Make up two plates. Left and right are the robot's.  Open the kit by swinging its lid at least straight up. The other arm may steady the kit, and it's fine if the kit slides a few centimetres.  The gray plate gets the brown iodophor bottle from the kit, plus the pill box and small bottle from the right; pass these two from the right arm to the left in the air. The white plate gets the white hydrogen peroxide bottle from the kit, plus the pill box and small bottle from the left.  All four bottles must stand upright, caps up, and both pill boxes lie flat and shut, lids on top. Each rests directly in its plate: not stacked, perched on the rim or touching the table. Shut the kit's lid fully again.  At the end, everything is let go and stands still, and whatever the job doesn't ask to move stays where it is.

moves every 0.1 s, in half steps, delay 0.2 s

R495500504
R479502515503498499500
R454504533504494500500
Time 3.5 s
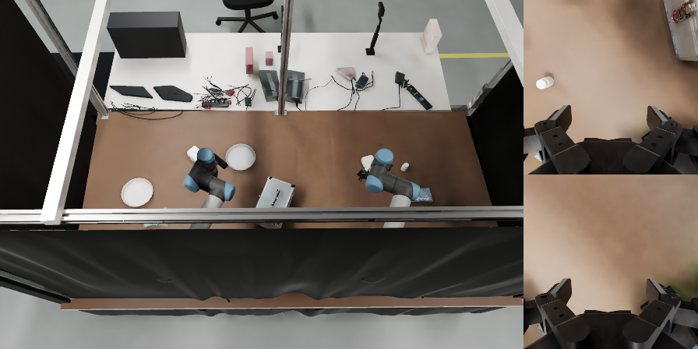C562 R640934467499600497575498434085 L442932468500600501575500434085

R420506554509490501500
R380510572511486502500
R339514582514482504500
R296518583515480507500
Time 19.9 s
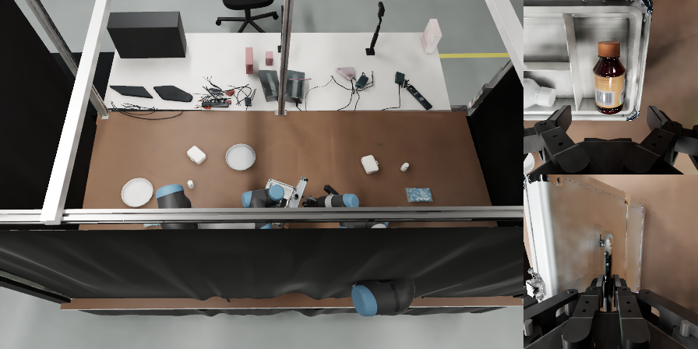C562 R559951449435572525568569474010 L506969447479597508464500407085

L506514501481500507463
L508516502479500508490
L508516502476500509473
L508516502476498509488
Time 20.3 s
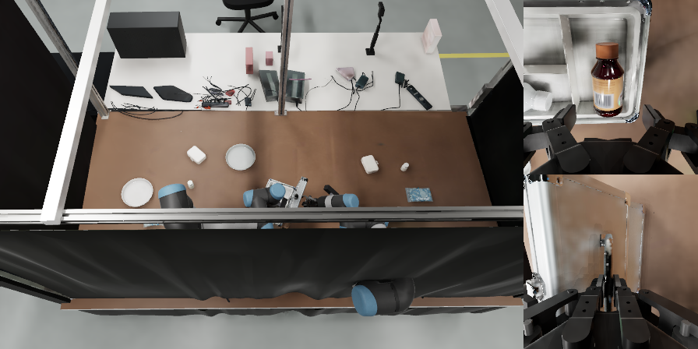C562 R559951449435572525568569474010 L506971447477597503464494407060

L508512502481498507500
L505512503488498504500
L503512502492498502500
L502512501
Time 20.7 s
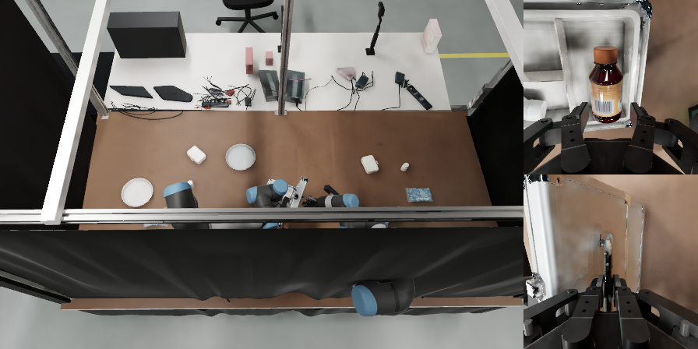C562 R559951449435572525568569474010 L507973447473596494464484408048

L502512501
L501512503
L501512503
L499510502
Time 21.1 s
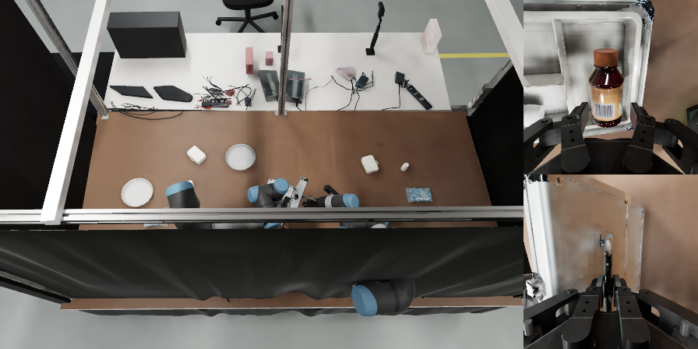C562 R559951449435572525568569474010 L507974447473596492464483408048

L499510502
L499510502
L499510502
L499510502
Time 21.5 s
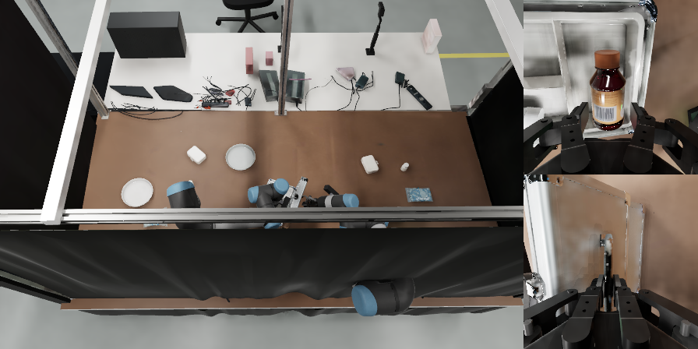C562 R559951449435572525568569474010 L507976447473596492464483408048

L497510501
L497508501
L497508501
L497508501
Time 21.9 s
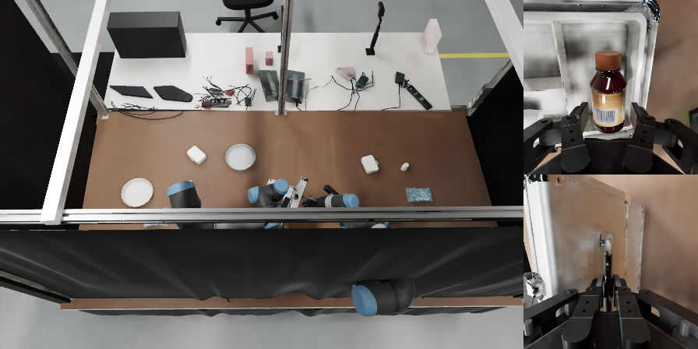C562 R559951449435572525568569474010 L507977447473596492464483408048

L499508502
L499508502
L499508502
L499508502
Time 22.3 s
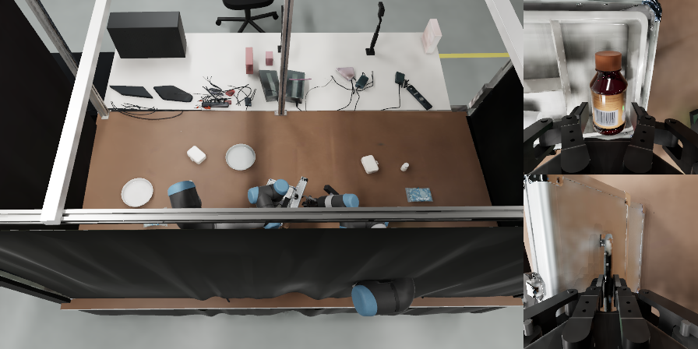C562 R559951449435572525568569474010 L507978447473596492464483408048

L497506501
L497504501
hold
hold
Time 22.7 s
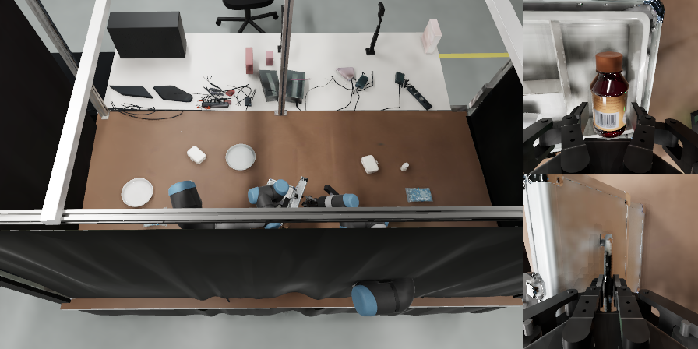C562 R559951449435572525568569474010 L507978447473596492464483408048

hold
L497500501500500500469
L499500502500500500469
L499500502500500500469
hold
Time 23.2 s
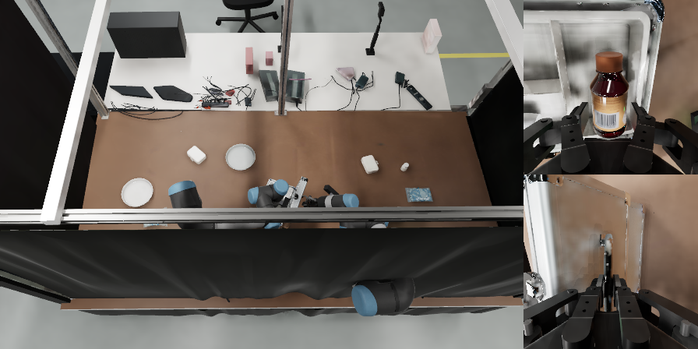C562 R559951449435572525568569474010 L507978447473596492464482408048

L498496499502500501477
L498496499502500501479
L498496499502500501479
L498496499502500501479
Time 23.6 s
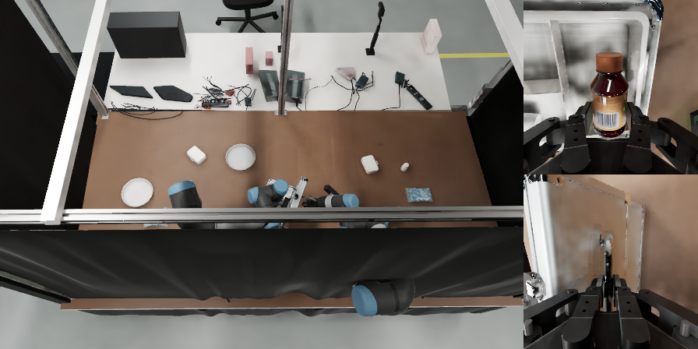C562 R559951449435572525568569474010 L507978447473596492464482408038

hold
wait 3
L500484500
L500472500
L502436501
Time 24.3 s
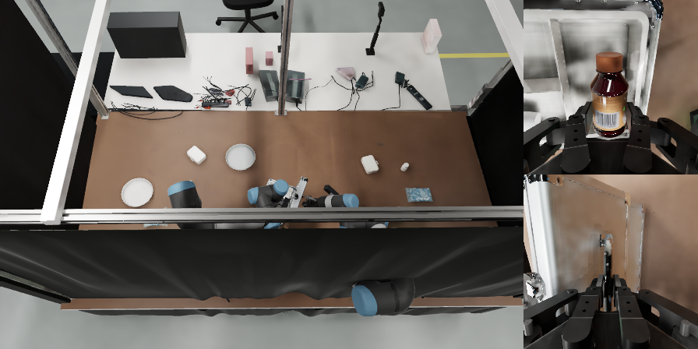C562 R559951449435572525568569474010 L507978447473596493465483408038

L503404499
L503370502
L502348504498500499490
L494342525494492491490
